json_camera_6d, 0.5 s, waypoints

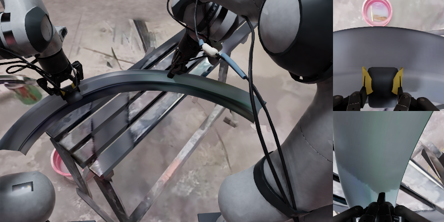R 16 -135 876, -47 62 63, 7 74 -67, 0. L -325 -61 793, 6 64 77, 77 -51 37, 52. Camera 1602, 4 -63 -78
{"right": {"position": [0.016, -0.135, 0.876], "rotation": [0.881, 0.265, 0.391, 0.073, 0.741, -0.668], "gripper": 0.000}, "left": {"position": [-0.325, -0.061, 0.793], "rotation": [-0.630, -0.575, 0.522, 0.775, -0.513, 0.370], "gripper": 0.052}}

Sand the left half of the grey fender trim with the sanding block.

{"right": {"position": [0.021, -0.119, 0.886], "rotation": [0.888, 0.248, 0.388, 0.090, 0.733, -0.674], "gripper": 0.000}, "left": {"position": [-0.383, -0.007, 0.758], "rotation": [-0.737, -0.530, 0.419, 0.674, -0.619, 0.403], "gripper": 0.011}}
